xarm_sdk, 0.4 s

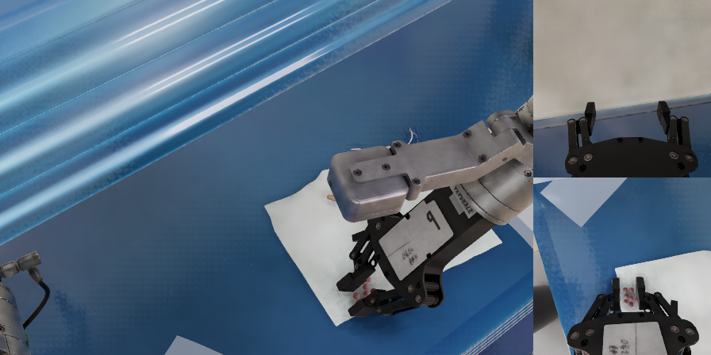R 352 -13 21, 17 59 -79, 96 -27 1, 18. L 569 235 119, 96 -13 -26, -13 -99 0, 70. Camera 172 210 563, 48 -34 -81, -57 -82 0
right.set_servo_cartesian([352.4, -13.1, 21.3, 179.3, -37.9, 74.6])
right.set_gripper_position(218)
left.set_servo_cartesian([568.9, 235.0, 119.0, -179.6, -74.9, -7.9])
left.set_gripper_position(850)

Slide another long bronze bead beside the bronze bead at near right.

right.set_servo_cartesian([404.5, -40.2, 28.0, 179.1, -38.1, 55.2])
right.set_gripper_position(223)
